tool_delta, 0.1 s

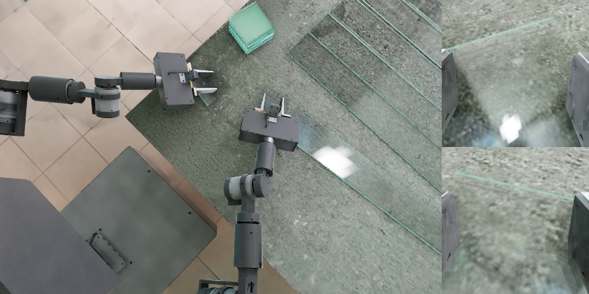R 157 865 279, 19 47 86, 97 0 -22, 46. L -34 865 340, 86 47 18, 20 0 -98, 45. Base. Head 0 48. Camera 885, 0 99 16, 100 0 0

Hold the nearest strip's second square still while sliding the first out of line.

R500500500500500500499 L501514501501500500501 E500499
